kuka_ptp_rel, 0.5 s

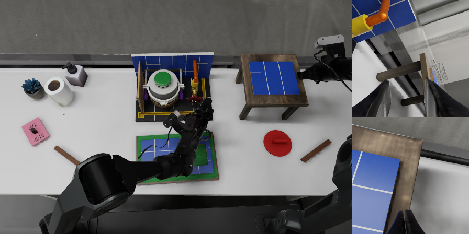R joints -26 104 -87 27 50 -48, 452 -426 198, 56 11 -82, 19 -98 0, 0. L joints -64 123 -65 -50 -55 -41, 366 -90 152, 91 -38 -16, 0 -39 92, 31. Camera 3 5 849, 42 -1 -91, -2 -100 0

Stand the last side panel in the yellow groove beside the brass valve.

R: PTP_REL {A1 0.00, A2 0.00, A3 0.27, A4 0.04, A5 0.00, A6 0.00}
L: PTP_REL {A1 -1.26, A2 7.22, A3 -8.36, A4 4.29, A5 -1.47, A6 -12.38}
L: GRIP(32.1)
